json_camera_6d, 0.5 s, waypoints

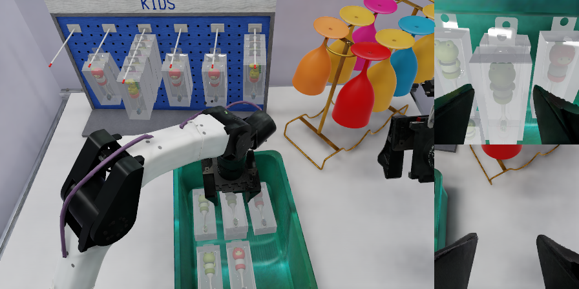R 323 17 594, -3 -30 95, 100 -8 1, 66. L 32 123 807, 0 45 89, 99 -11 6, 69. Camera 751, -4 -65 -76
{"right": {"position": [0.323, 0.017, 0.594], "rotation": [-0.070, -0.950, -0.303, 0.997, -0.077, 0.011], "gripper": 0.066}, "left": {"position": [0.032, 0.123, 0.807], "rotation": [-0.124, -0.884, 0.450, 0.992, -0.109, 0.060], "gripper": 0.069}}

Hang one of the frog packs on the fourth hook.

{"right": {"position": [0.323, 0.017, 0.595], "rotation": [-0.070, -0.951, -0.302, 0.997, -0.077, 0.011], "gripper": 0.066}, "left": {"position": [0.032, 0.124, 0.808], "rotation": [-0.119, -0.882, 0.456, 0.993, -0.106, 0.054], "gripper": 0.069}}
